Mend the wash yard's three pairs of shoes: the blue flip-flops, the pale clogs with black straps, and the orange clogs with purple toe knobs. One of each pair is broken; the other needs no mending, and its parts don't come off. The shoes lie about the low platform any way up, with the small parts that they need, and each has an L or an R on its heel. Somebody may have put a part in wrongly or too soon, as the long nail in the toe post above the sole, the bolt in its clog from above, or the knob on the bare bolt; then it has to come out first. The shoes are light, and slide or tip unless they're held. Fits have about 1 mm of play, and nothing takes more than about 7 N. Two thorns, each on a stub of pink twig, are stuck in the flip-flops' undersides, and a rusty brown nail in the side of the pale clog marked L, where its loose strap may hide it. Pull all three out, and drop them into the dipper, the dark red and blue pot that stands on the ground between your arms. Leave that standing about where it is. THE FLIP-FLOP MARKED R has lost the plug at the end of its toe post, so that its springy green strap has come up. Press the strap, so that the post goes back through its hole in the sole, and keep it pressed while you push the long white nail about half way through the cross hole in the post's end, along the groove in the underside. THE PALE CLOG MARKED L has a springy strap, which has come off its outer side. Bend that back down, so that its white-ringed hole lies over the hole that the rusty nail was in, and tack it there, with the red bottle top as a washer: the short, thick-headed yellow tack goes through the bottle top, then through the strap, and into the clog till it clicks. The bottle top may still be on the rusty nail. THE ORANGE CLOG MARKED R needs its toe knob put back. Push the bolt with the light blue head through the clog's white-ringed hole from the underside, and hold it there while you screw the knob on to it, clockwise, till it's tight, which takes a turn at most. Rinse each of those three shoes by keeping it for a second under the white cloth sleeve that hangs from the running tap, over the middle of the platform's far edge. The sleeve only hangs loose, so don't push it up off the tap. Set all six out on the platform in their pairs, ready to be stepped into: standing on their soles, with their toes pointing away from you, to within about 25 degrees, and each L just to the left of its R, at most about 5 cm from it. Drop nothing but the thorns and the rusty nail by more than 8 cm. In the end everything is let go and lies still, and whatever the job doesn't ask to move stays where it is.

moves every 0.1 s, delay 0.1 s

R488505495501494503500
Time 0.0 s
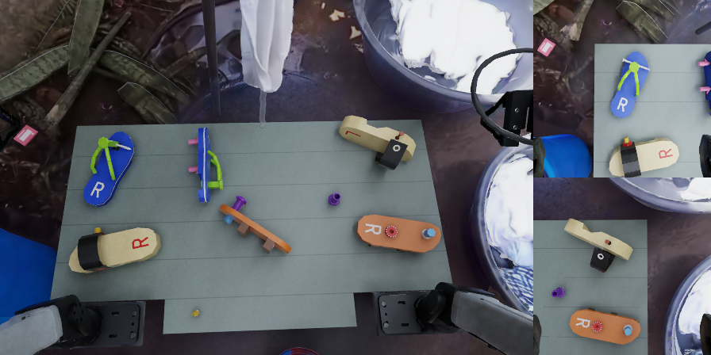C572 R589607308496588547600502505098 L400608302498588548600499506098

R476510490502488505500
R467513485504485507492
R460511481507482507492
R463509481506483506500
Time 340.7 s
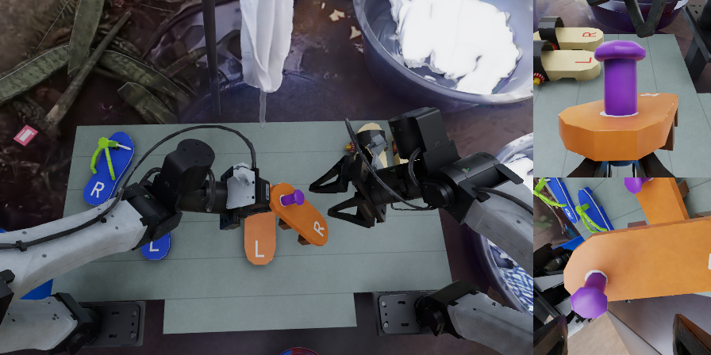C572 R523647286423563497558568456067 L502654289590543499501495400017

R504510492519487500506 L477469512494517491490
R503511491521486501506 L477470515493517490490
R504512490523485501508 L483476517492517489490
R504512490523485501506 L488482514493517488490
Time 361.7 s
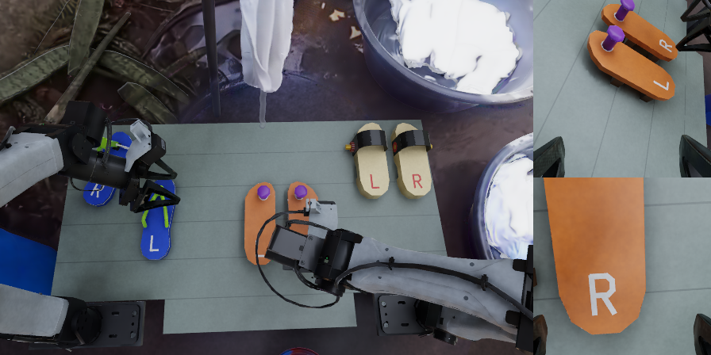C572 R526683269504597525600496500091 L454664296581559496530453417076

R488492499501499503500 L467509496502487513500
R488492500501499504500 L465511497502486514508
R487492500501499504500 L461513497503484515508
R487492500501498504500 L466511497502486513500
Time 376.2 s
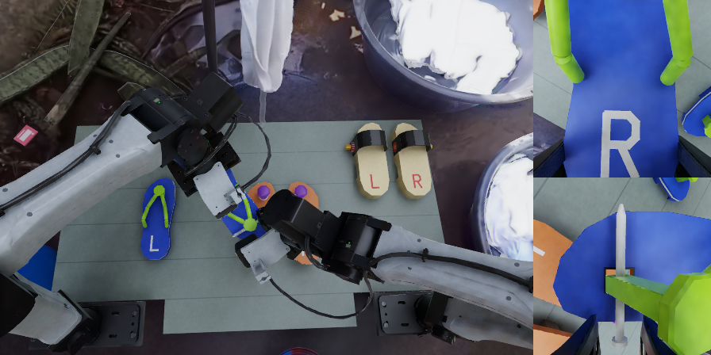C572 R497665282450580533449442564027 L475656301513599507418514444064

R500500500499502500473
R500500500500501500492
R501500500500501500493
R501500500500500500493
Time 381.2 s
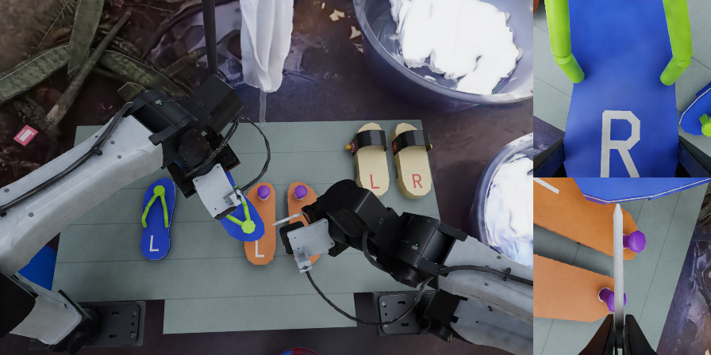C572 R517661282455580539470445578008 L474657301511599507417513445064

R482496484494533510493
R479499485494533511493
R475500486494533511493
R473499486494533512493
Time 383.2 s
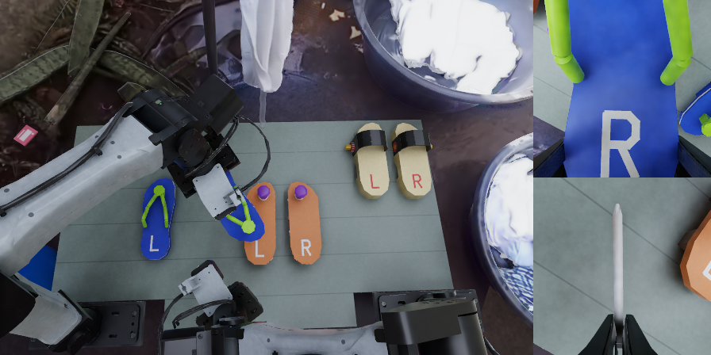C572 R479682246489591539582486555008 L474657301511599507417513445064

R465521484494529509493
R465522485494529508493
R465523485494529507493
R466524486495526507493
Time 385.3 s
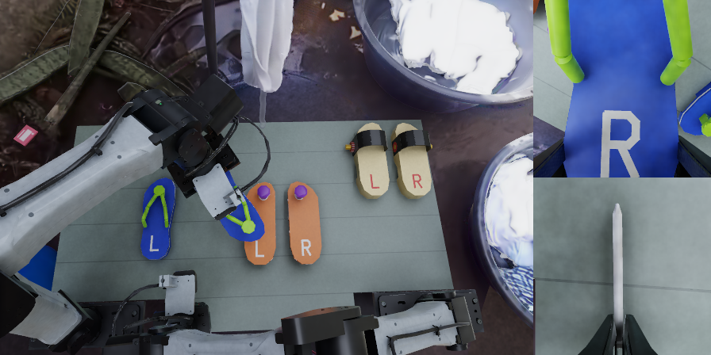C572 R461698238497595530599499512008 L474657301511599506417513445064

R500506501
R498500503
R496497503
R496497502
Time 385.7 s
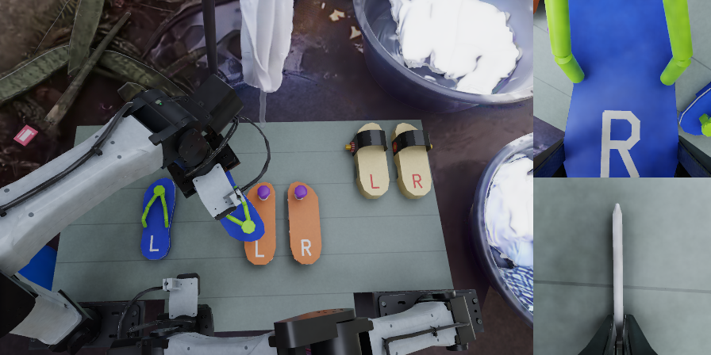C572 R462700238499595532599497511008 L474657301511599506417513445064

R497497501
R497498500
R497498500
R497498500
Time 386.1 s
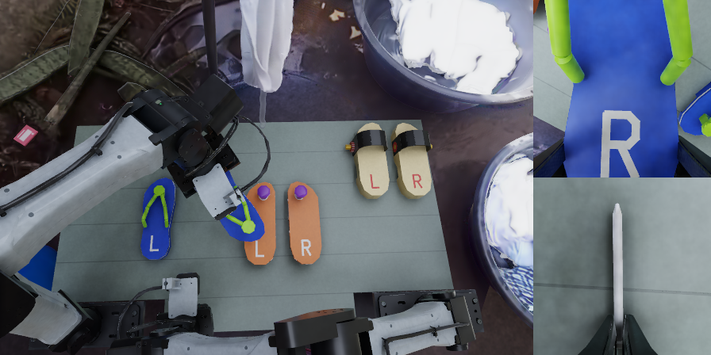C572 R462700238498595532599498511008 L474657301511599506417513445064

hold
hold
hold
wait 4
R500500500500500500516 L503503497496495495490
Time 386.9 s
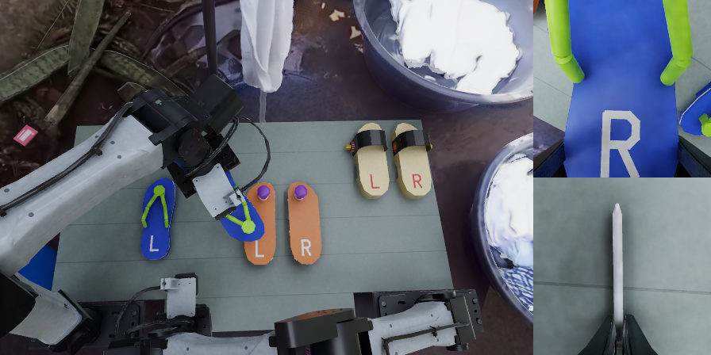C572 R461699238498595532599498511008 L474657301511599506417513445064

R500500500500500500516 L505507494491490491490
R499497500499500501512 L510509490488487487490
R497493499 L513507491488483483490
R493479497500500504500 L513506491488483482490
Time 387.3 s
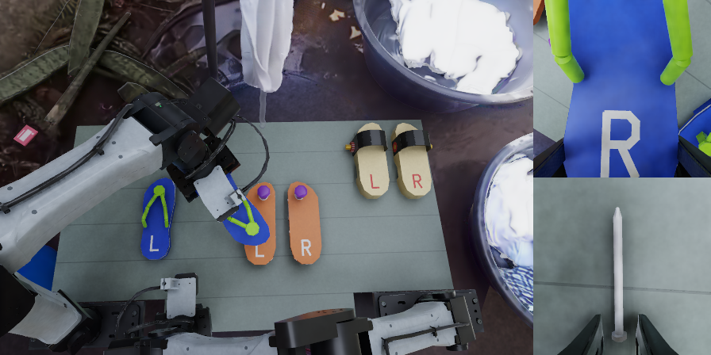C572 R461699238498595532599499511022 L476660299519598500424515437064

R487465495500501507500 L512503491488483482490
R489465495500501507500 L511496493491486485490
R497460497503502506500 L511494493491485484490
R508456498506503504500 L512495493490484482490
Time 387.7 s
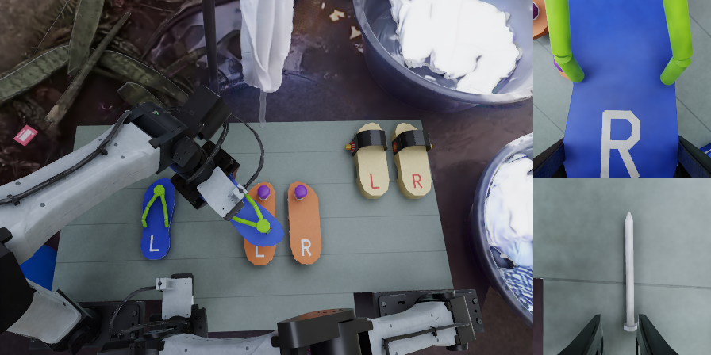C572 R460696238497594533599499510022 L478665296531595493435516426064

R510448504510505510509 L511497492488482481490
R509444510512507516509 L511499491486482481490
R516449518514510519515 L511497491486482480490
R522455524515511520511 L511495491485482480490
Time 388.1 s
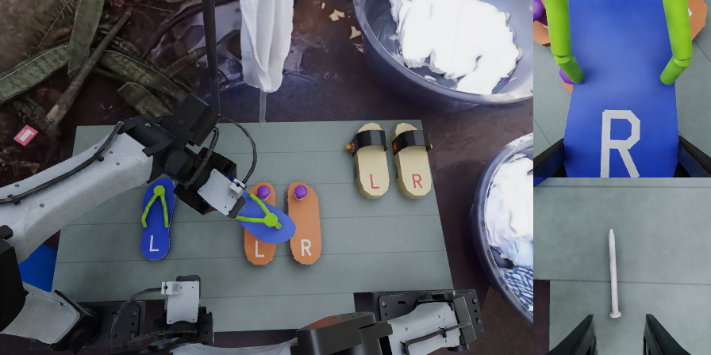C572 R463685240490590543600509505037 L480670294546588491451516414063

R528460527516512519516 L510494490485482480490
R530461528517512519511 L510493490484482480490
R530461530517513519516 L508492490484482480490
R530460531517513519511 L507491490483482480490
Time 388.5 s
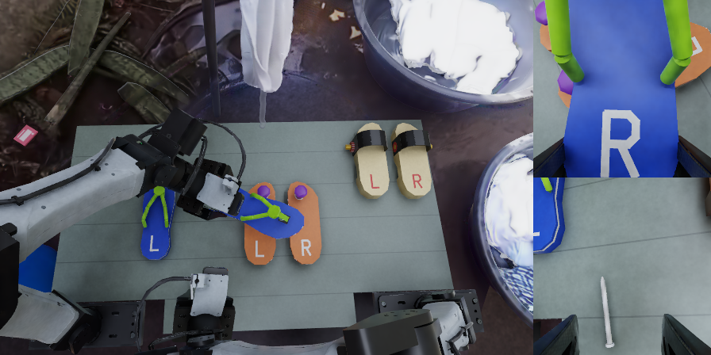C572 R471677249481580557596526496058 L482673292561578490470512405063

R521468522513509515505 L506488492487487485490
R522468524512510514511 L505488492487488485490
R526469528513511515511 L506488495488487484490
R523473524511509513505 L504488495489489486490
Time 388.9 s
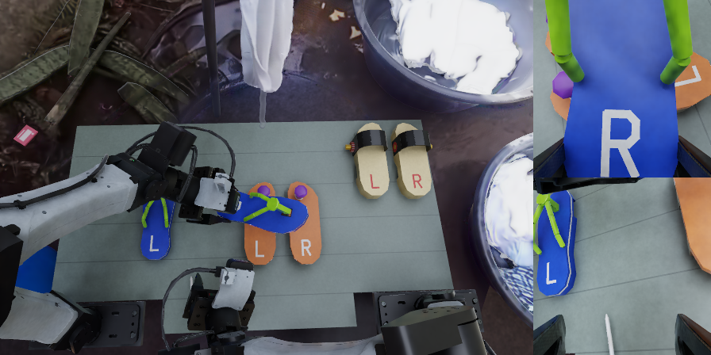C572 R477671255476569569591540492073 L483675290572569493485505401063

R524470525512510515511 L503490493487488486490
R528469527514511516511 L504490493487487484490
R534467531516513518515 L502495491486486484490
R534466531517513519510 L500501488484487486490
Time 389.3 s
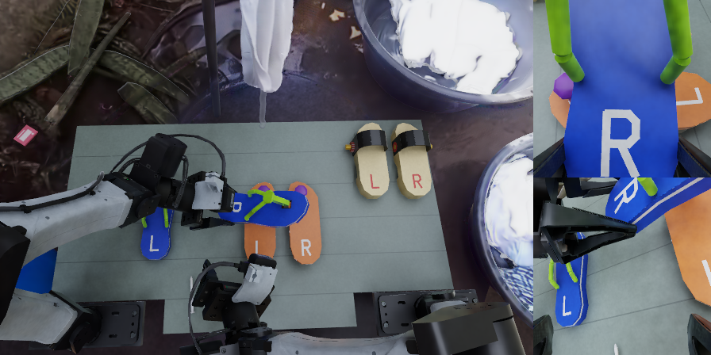C572 R483665261473556578583555490089 L484676288581559498498499400063

R534467531517514519509 L500498491488491488490
R535468529517514517505 L500496495493494491490
R535470527517514517500 L500496498495497494490
R534472525517513517500 L500497499496498496490
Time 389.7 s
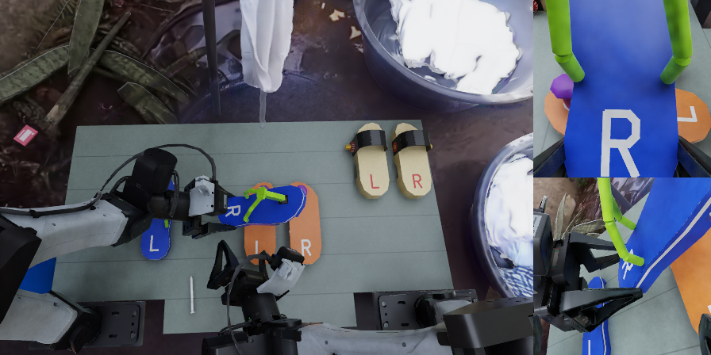C572 R491659268474539589570571490097 L484676286586551502506494400064

R528478519513510512500 L501497500497499496490
R527481517513509507500 L501497500497500497490
R525484516512508506500 L500498499497500497490
R523487514510507504500 L500497499498501497490
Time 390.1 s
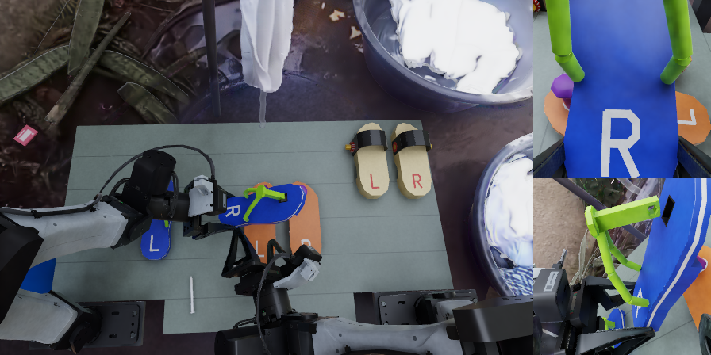C572 R496655273477524594559580493097 L484676286586550502507492401064

R520492514507504500500 L500498500
R515495512504503499500
R514498512503502496500
R512499511502501497500 L501498501
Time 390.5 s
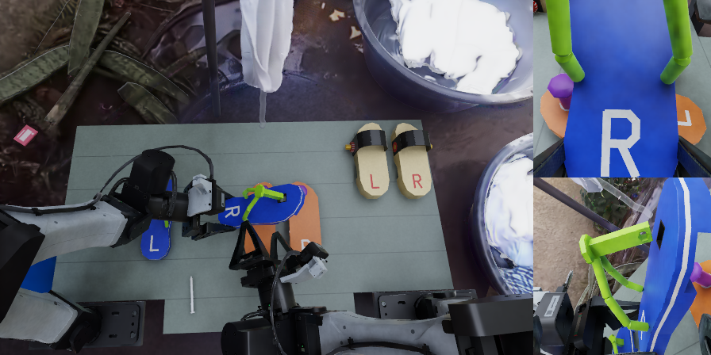C572 R498654276479520596556583495097 L484676286587549501506490401064

R512500510502501496500
R511502509501501498500
R508503509501501502500
R508504508
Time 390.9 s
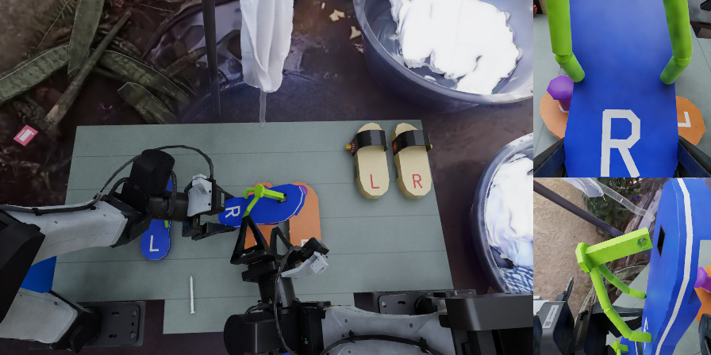C572 R497654278479517596550587495097 L484676286588548501506490401064

R510506506500500496500
R511507504500500493500
R509507503500500494500
R509506503500500495500
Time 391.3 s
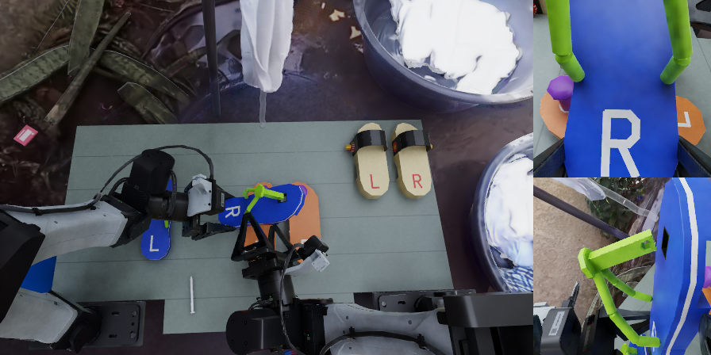C572 R497654279479517596549587495097 L484676286588548501506490401064

R509506503500500495500
R507505503500500496500
R504502502
hold
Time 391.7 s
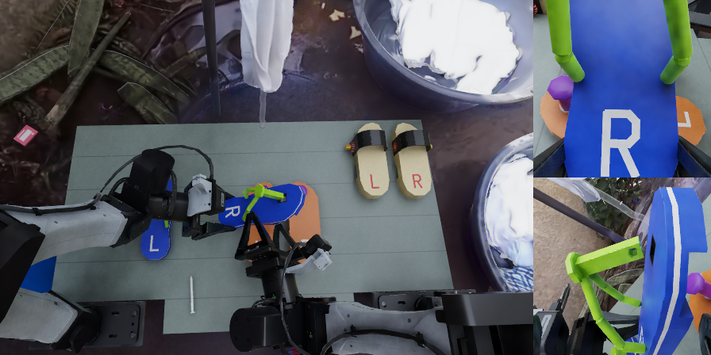C572 R500656279480518596553584495097 L484676286588548501506490401064

hold
R500498500
R500497500
R500497500
R500497500
R500498500
R500497500
R500498500
R500498500
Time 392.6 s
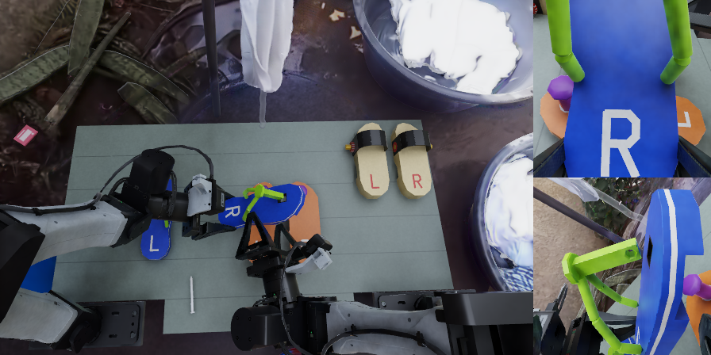C572 R500656279480518596553584495097 L484676286588548501506490401064

hold
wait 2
R498505504499498497500
R497511509499497494500
R495515516499497492500
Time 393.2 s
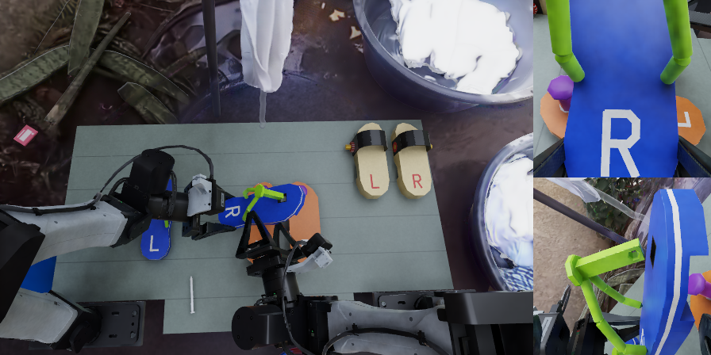C572 R499655281479518596550586495097 L484676286588548501506490401064

R493518519499497491500
R495519513499497489500
R495518512499497490500
R494514511499498493500
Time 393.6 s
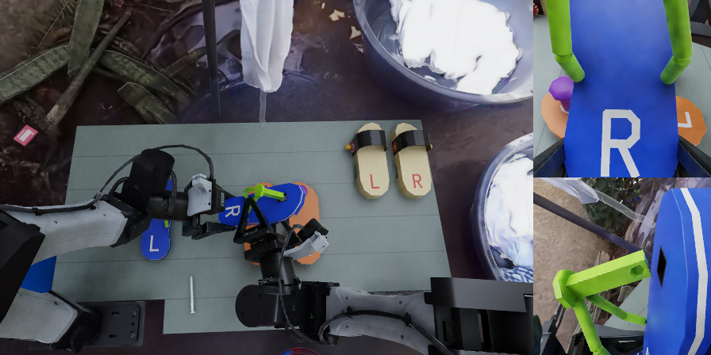C572 R498656286479518596551586495097 L484676286588548501506490401064

R495514512500498494500
R494513510500498495500
R495513507499498494500
R497513506499499494500
